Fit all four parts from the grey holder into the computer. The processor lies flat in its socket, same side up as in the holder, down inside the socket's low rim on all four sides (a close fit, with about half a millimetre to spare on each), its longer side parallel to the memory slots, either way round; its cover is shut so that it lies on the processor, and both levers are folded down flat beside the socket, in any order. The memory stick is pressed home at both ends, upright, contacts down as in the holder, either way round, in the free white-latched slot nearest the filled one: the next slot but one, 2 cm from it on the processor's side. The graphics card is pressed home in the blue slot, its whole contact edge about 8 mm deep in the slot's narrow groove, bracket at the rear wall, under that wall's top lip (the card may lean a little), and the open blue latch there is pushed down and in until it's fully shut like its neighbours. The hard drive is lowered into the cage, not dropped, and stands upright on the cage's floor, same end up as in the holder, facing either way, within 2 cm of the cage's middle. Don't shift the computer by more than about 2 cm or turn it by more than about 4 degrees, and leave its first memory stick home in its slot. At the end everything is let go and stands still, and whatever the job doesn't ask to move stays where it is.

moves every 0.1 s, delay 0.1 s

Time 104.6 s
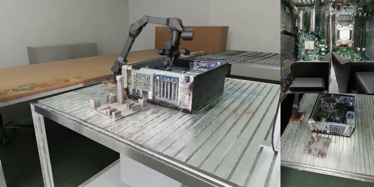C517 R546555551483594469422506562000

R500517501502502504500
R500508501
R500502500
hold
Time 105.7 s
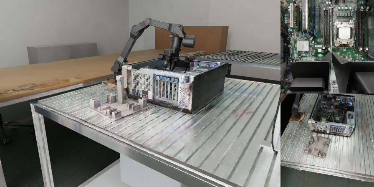C517 R545562550481595475423501564000

R494512491506500495500
R495508494505500496500
R498504497502500498500
hold
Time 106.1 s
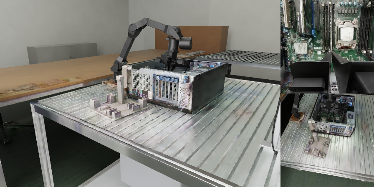C517 R542566547487598483423501564000

hold
hold
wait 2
R500502500
R501503499
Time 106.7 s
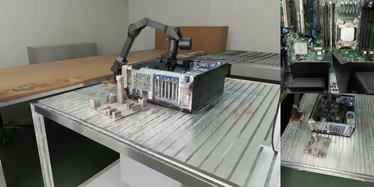C517 R543567547487598483423501564000

R500505499500501500500
R499506500
R500507500500502500500
R500507500
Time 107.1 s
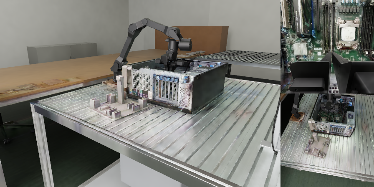C517 R543568547487598483424502565000

R499507500
R499508500
R499508499501499500500
R500507499
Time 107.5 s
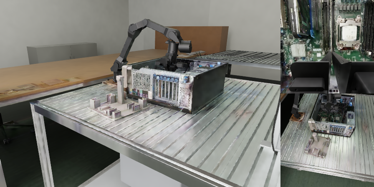C517 R542571547487598483425502566000

R499507500
R499506500
R499505500
hold
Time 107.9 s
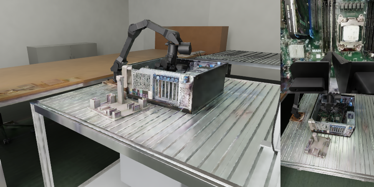C517 R542573546488598483424502565000

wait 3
R500502500
R500503500500499500500
R500503500
R499502498
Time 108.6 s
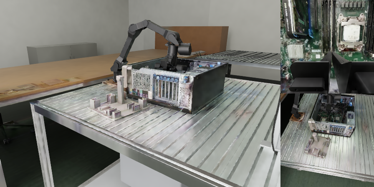C517 R542574547488598483424502565000

R498501497
R497502496
R498501496
R498500497
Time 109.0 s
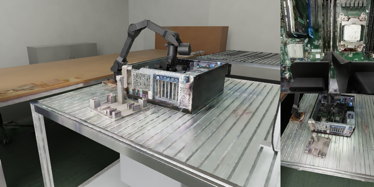C517 R542574547489598484423502564000

R498501497
R498501497
R498501497
R498501497
R498501498
R498501498
R497501497
R498501497
R499499499499500502500
R500498500
R501497500500500502500
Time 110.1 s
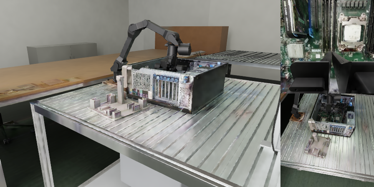C517 R542575547488598484423501564000

R502496501
R500498499
R499499498
R498500497
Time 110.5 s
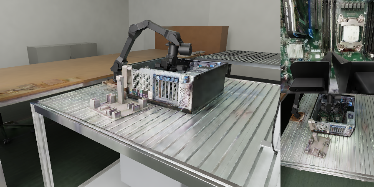C517 R542574546486598484423500564000

R498499496
R498499497
hold
hold
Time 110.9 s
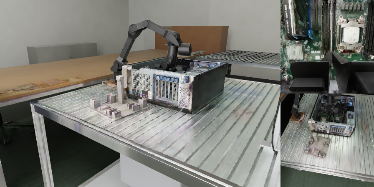C517 R542574546486598484423500564000

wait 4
R501500499
R501502499500501501500
R501502500
R500502501
R500503501
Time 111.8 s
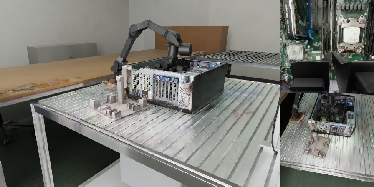C517 R542574546486598484423499564000

R500504501
R501504501
R501505501
R501505501
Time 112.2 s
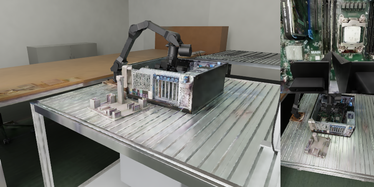C517 R542575546486598484423499564000

R501505501
R501504501
R500502501
hold
